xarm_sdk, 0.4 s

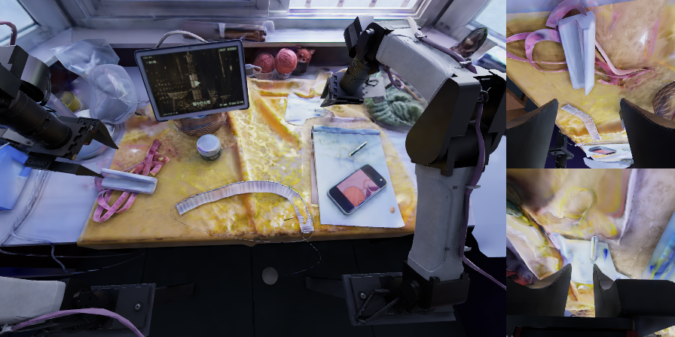R 537 -254 45, 23 -1 -97, -97 13 -23, 26. L 304 337 109, 4 0 -100, 98 -19 4, 75. Camera 55 4 547, 44 -3 -90, -4 -100 2
right.set_servo_cartesian([536.6, -253.5, 44.8, -166.8, 0.9, -97.2])
right.set_gripper_position(258)
left.set_servo_cartesian([304.1, 337.4, 109.4, 177.8, -0.1, 78.9])
left.set_gripper_position(731)

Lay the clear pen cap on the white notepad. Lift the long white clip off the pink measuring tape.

right.set_servo_cartesian([535.8, -253.6, 43.7, -167.0, 0.9, -97.0])
right.set_gripper_position(257)
left.set_servo_cartesian([297.1, 337.8, 92.9, 180.9, 0.4, 79.7])
left.set_gripper_position(718)
